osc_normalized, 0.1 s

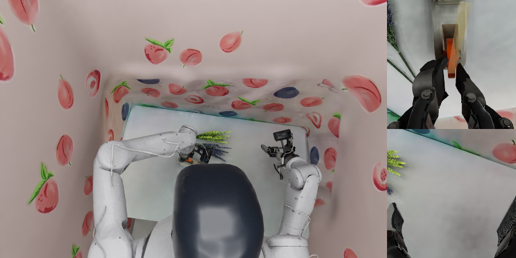R 459 -347 209, 78 22 -59, 27 -96 0, 121. L 414 67 97, -1 0 -100, -93 36 1, 9. Camera 69 34 1273, 39 0 -92, 2 -100 1

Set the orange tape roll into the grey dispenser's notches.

[0.000, 0.000, 0.000, 0.000, 0.000, 0.000, -1.00, -0.001, -0.001, -0.010, 0.000, 0.000, 0.000, 1.00]
